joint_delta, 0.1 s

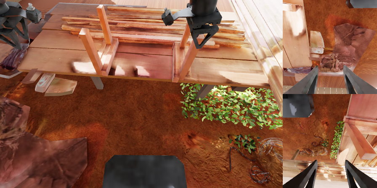R joints -99 29 107 -85 -91 35 89, 574 -150 360, 0 -22 -98, 100 -1 0, 51. L joints 90 -57 -92 69 84 -78 -89, 563 412 358, 0 11 -99, -100 0 0, 46. Torso joints 31. Base. Camera 219 27 618, 50 0 -86, 1 -100 0

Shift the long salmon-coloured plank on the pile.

R500500500500500500500501 L500500500500500500500501 B509503499
